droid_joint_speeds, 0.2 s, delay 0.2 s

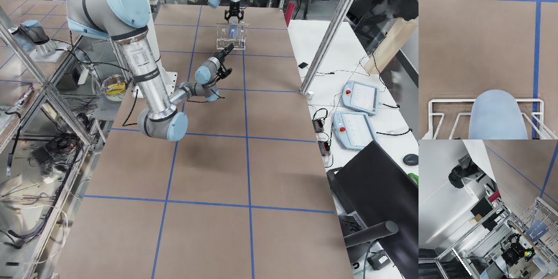R joints 27 -58 83 11 87 146, 460 7 291, 41 91 -8, -62 21 -76, 88. L joints -64 -94 -99 -104 -130 -128, 513 570 143, 2 -2 -100, 100 2 2, 77. Camera 416 -1134 1018, -3 57 -82, 100 6 0

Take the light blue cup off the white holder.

[0.00, 0.00, 0.00, 0.00, 0.00, 0.00, 0.00, -0.01, 0.01, -0.01, 0.01, 0.00, 0.01, 0.74]
